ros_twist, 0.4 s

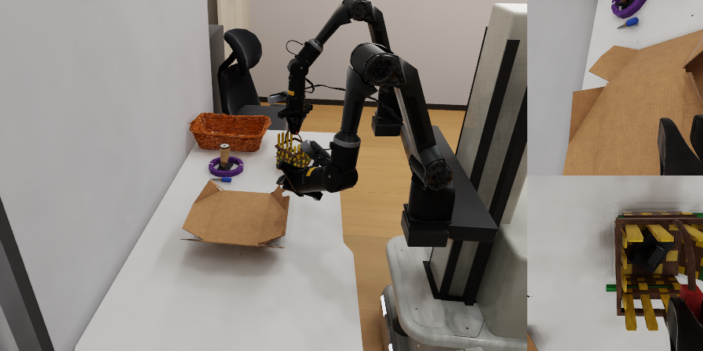R 317 -227 147, 1 1 -100, -71 -71 -2, 10. L 327 201 183, 61 -64 -47, -70 -15 -70, 16. Camera 276 1183 758, 9 -87 -49, -99 -11 0

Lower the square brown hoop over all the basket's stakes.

right_twist: {linear: {x: -0.001, y: 0.000, z: 0.000}, angular: {x: 0.00, y: 0.00, z: 0.00}}
right_gripper: {position: 0.000}
left_twist: {linear: {x: 0.004, y: -0.272, z: 0.002}, angular: {x: -0.42, y: 0.31, z: 0.32}}
left_gripper: {position: 0.017}
